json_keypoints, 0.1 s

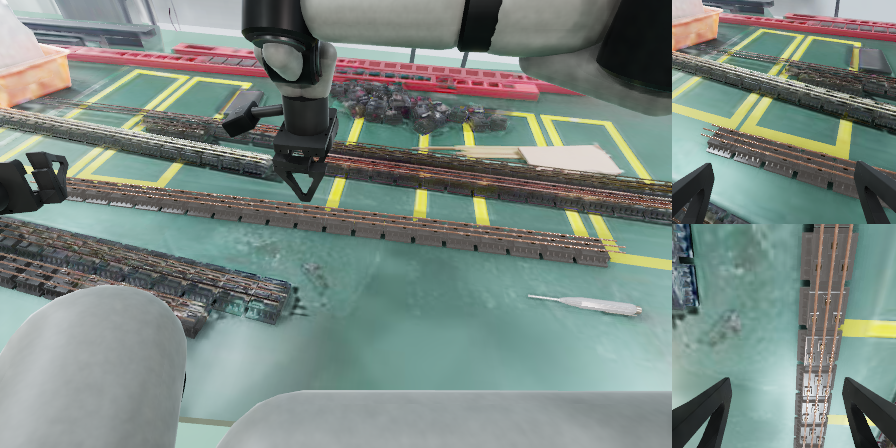R 460 97 133, 1 0 -100, 99 -16 1, 71. L 455 501 159, 95 17 -26, 18 -98 -1, 89. Base. Camera 65 59 442, 70 0 -72, 0 -100 0
{"right": {"points": [459.5, 96.8, 253.2, 415.5, 103.8, 132.9, 505.2, 89.5, 133.5]}, "left": {"points": [341.6, 480.5, 190.8, 465.1, 447.6, 158.7, 445.8, 554.8, 159.6]}, "base": [0.0, 0.0, 0.000]}

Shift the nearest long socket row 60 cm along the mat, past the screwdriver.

{"done": true}
